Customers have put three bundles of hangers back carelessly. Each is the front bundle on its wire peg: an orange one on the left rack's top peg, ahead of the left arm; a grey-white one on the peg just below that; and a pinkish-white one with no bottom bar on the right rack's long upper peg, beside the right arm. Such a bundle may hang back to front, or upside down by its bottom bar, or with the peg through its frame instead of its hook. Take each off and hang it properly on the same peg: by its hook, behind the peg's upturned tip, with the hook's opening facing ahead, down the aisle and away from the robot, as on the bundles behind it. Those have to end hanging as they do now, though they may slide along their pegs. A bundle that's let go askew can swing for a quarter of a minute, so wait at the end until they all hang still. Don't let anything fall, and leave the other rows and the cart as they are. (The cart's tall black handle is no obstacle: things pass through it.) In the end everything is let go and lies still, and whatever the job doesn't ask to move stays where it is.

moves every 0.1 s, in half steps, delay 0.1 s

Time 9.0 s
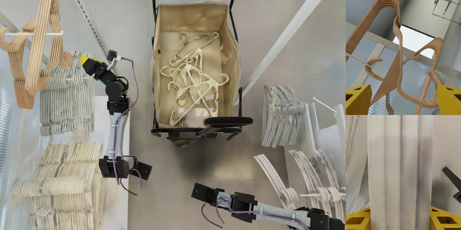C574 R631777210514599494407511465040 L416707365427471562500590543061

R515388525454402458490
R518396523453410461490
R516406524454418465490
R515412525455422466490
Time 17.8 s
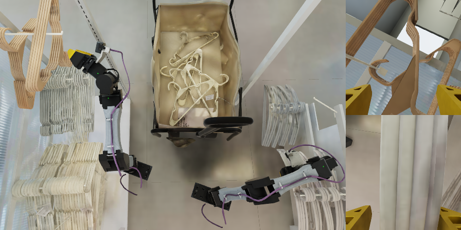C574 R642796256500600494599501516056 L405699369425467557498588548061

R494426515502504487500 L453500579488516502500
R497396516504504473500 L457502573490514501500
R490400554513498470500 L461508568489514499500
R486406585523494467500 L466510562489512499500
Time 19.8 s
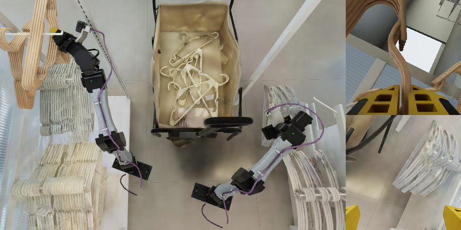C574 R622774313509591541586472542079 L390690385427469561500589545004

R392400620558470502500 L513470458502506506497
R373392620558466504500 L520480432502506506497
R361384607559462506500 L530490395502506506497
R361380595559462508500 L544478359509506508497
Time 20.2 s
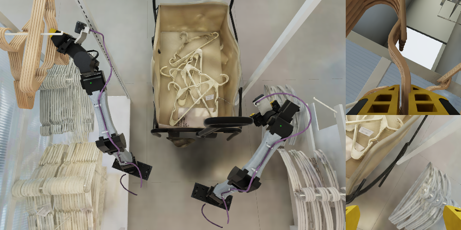C574 R603767333495579561580466550079 L391688381427469562500590544004

R356378580556462511500 L562460351519514513497
R350378569554460511500 L573450364527520516497
R343376554553458514500 L582448405528530522497
R339372543553456514500 L585456444528536527497
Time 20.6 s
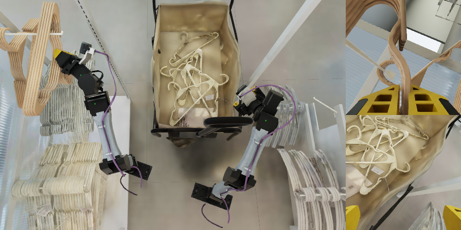C574 R580757346476566571570462560079 L397689361429468563500589545004

R338370526552456516500 L589464481521540531497
R336368514551454519500 L594470498518542534497
R337372497547452520500 L599470505515544537497
R337374485545452521500 L605468499515546539497
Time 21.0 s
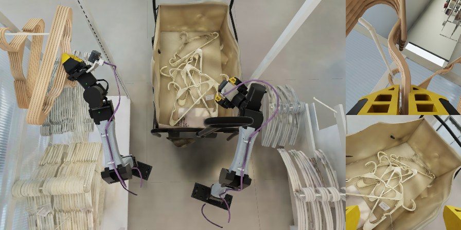C574 R555747351453552572559458569079 L406688359442458570500586551004

R340376469541452522500 L614472500515548544497
R342376456539452523500 L624480505515550546497
R358382446537454522500 L641510525509556552497
R373390441534456520500 L652538544504562556497
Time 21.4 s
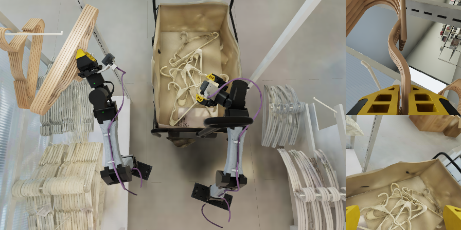C574 R529738349432538562545455577079 L420690364465452581499586551004

R396400442532462519500 L661558541501564561497
R411408443529468518500 L664568536502564563497
R430418447524474515500 L666580523504564562497
R444422451523478513500 L665584508507564559497
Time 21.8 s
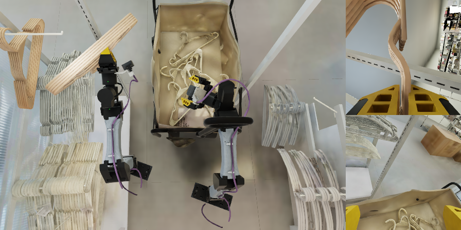C574 R514732343419530551535454582079 L438701373498453588495588547004

R466428463522486509500 L661590491511566558497
R482434470520492508500 L658592475512566555497
R497448484518498503500 L651596458515568552497
R504458494515504499500 L645598448516568549497
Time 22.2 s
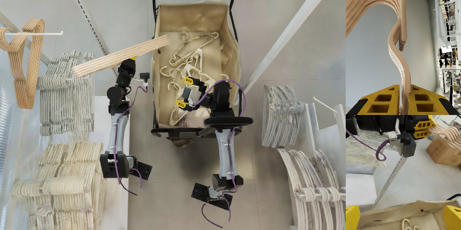C574 R508730340415526545530454584079 L464721377542463583488588545004

R504458494515504499500 L628592436519564544497
R504458494515504499500 L614588430520560540497
R504462494515504499500 L592574429520554534497
R504462494515504499500 L578566432520548527497
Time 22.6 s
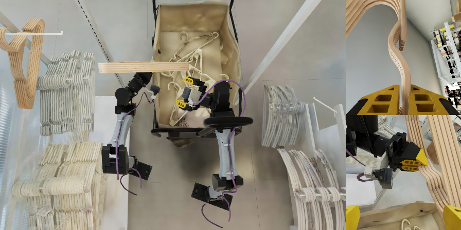C574 R508729340415526545530453583079 L482737371572474565486585550004

R504466494513502500500 L560552440518540522497
R504466494513502500500 L547546446514534516497
R504466492513502500500 L531528460512522511497
R502470493513502500500 L518516473509514508497
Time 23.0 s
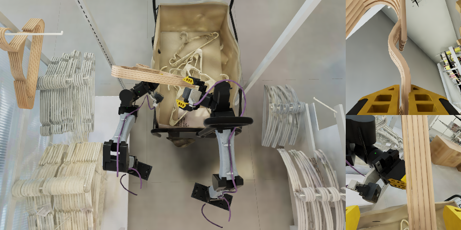C574 R508728340415525546530452583079 L491745364585480548488582556004

R502470493513502500500 L508514485503506503497
R502472493513502500500 L502518493496504501497
R502472493513502500500 L501518496
R502472493513502500500 L501518496
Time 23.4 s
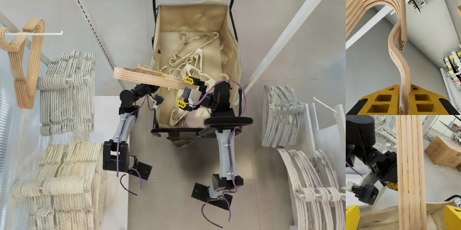C574 R508728340415525546530452583079 L492746362587480545488580558004

R503472495513502500500 L501516496
R503472495513502500500 L501516496
R503472495511502501500 L501516496
R503472495511502501500 L501516496
R503472495513502500500 L501516496
R503472495513502500500 L501514497
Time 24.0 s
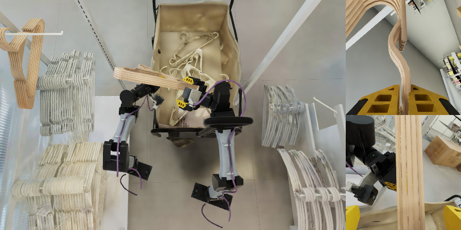C574 R508728340415525546530452583079 L492747362587481545488581558004

R503472495511502501500 L501506497
R503472495513502500500
R503472495513502500500
R503472495511502501500
R503472495511502501500
R482472510513506500500
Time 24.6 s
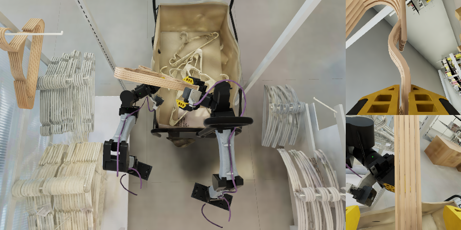C574 R508728340415525546530452583079 L492748362587482545488582556004

R461472523515508501500
R442472536516508503500
R433472546516508505500
R441482556512508504500
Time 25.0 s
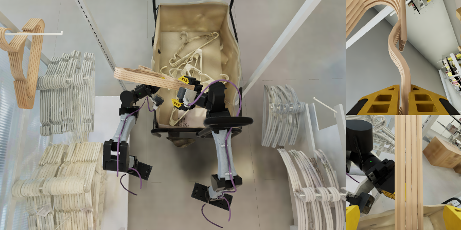C574 R503727341415525547530450581079 L492748361587481545489581557004

R450496559508510504500
R459500554506510504500
R462498544506508504500
R475488534508506504460
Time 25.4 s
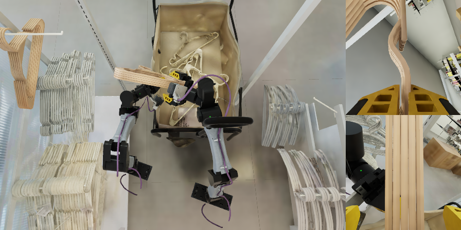C574 R493728347416524548531448580079 L492748361587481545489581557004

R485482526508506506460
R494482519508506506460
R495484516506504504460
R495486516506504504467
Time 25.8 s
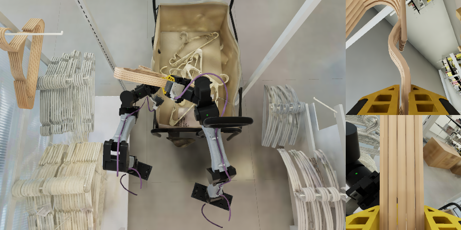C574 R492728348416523549532448579033 L492748361587481545489582557004

R495486516508504504468
R495486516508504504469
R495486516506504504469
R498494513505502503490 L500502500498500501540
R499500509503498503490 L501506502496500501540
R499486509508498504490 L501510502494500502540
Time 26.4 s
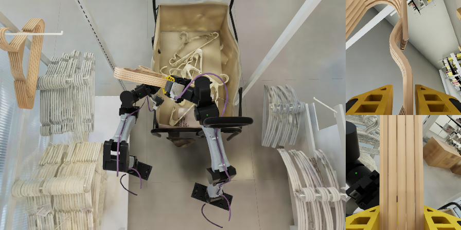C574 R492728348416524549532449580032 L492748361587481545489581557030

R497468505515498506490 L501514504491500503538
R495462504517498507490 L479524486488502502530
R497460503519498506490 L458536468486506503512
R497460503519498506490 L431540451485506501500
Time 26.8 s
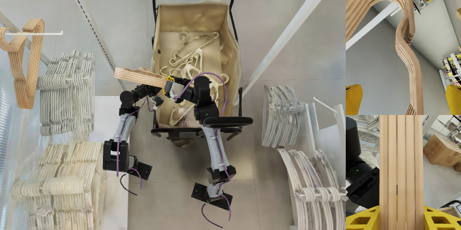C574 R492730349417526549532450581032 L492749361588481544489582557079

R497456503519498506490 L411536447485504501500
R508446537543502503490 L446510446469506489500
R523438570569508498490 L490486444453512478500
R537440612596512491490 L535448436434516465500
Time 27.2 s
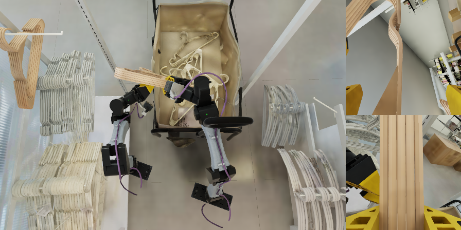C574 R492730350417525549531448580032 L479754355586483548490587549080

R553446640615518485490 L558430434416516456500
R540468632622512480490 L548432448399506449481
R518486610625502475490 L524434471389490444481
R483494569621490472490 L485444501384472442489
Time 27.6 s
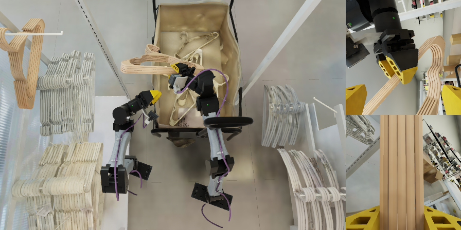C574 R498734368421512560529421554032 L488740341588479542511597523066

R458490539623480472490 L461458515382460438500
R442478503622474474490 L434482528384450437500
R429470482623470478490 L418498532386444437500
R423466458622466480490 L401520531393436437500
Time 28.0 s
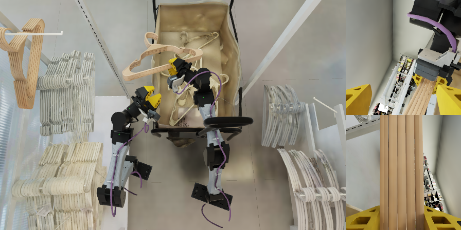C574 R496744378418502557514404524032 L485729338578479559535593488061

R421466446623464482490 L387534527397430437500
R428470435620466487490 L376552514404426439500
R436476429619470490490 L368562504409422442500
R446478425614474494490 L372568488419422447500
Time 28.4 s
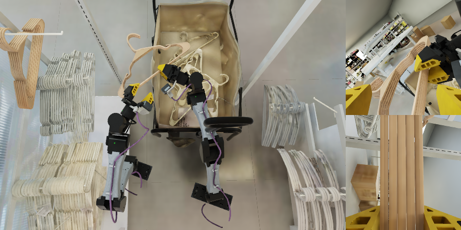C574 R483747373407488536503403477032 L470729342549494587570563465061

R452480425606476496490 L380572475427424453500
R460480431596480498490 L393568464441432461500
R469484439587484501490 L401564457449436468500
R477486449573488503490 L418550456460446475500
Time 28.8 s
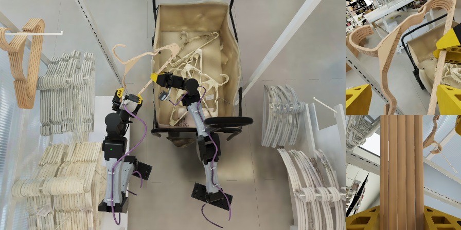C574 R475748363403482515506420441032 L455737340519516597591535477061

R482490460563492504490 L430538456468454481500
R489488474546496506490 L452522463479468488500
R493484485532500506490 L467510471487480494500
R495488497517504507490 L481498481496488499500
